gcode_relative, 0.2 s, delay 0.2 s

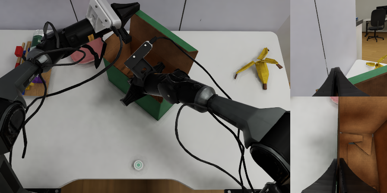R 344 34 148, 42 48 -77, 75 -66 0, 2. L 491 22 304, 54 -84 -2, -84 -54 -3, 0. Camera -5 2 856, 39 -1 -92, 0 -100 1

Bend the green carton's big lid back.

T1 G91 G1 X0.0 Y0.0 Z0.0 A0.0 B0.0 C0.0 S0.0
T2 G91 G1 X11.8 Y-10.5 Z3.2 A-0.3 B-0.1 C-0.1 S0.0
